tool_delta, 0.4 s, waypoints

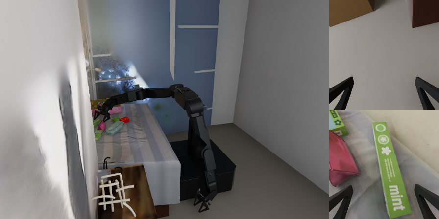R -571 751 1647, -42 65 -63, -87 -9 48, 98. L 251 1288 1202, -71 58 -40, -25 32 91, 99. Base. Camera 796, 0 37 93, 100 0 0

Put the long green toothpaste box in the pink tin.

R495500514500498500501 L500500500 B500500500
